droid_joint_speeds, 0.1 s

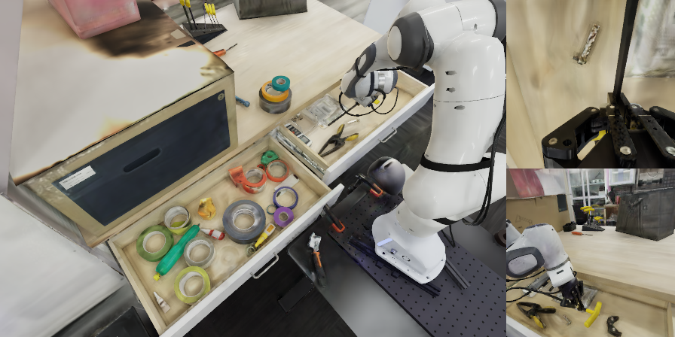R joints -22 38 -18 -120 6 169 47, 462 -424 -84, 7 -25 -97, 100 4 6, 10. Camera 72 540 800, 41 -35 -84, -65 -76 0

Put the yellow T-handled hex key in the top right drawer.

[-0.03, 0.10, 0.04, 0.04, 0.02, 0.06, 0.00, 0.99]
